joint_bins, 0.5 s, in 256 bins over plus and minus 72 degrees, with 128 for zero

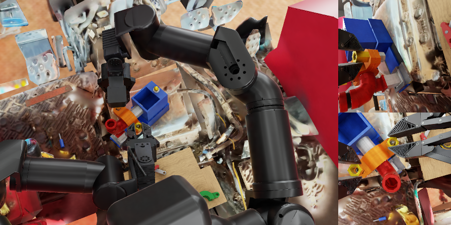R joints 70 -163 -64 -64 -20 -35 72, 508 -28 264, -4 12 -99, 27 96 10, 22. L joints 84 159 65 -129 -66 13 -86, 416 -59 228, 78 -15 -61, 26 96 10, 22. Camera 7 4 1167, 41 -16 -90, -38 -93 0

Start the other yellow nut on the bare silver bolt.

129 129 126 126 130 130 128 0 128 128 128 128 128 128 128 38
